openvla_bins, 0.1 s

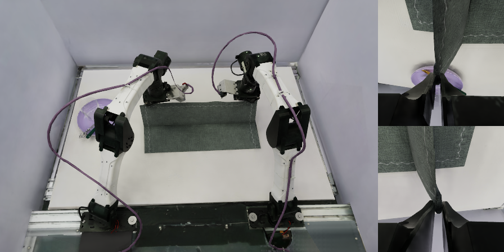R 253 -113 1024, 0 40 92, -5 -92 40, 9. L -164 -95 1013, -3 40 92, 8 92 -39, 9. Camera 967, 1 -51 -86

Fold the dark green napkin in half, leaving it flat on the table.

128 128 130 127 129 128 0 128 128 130 127 128 127 0
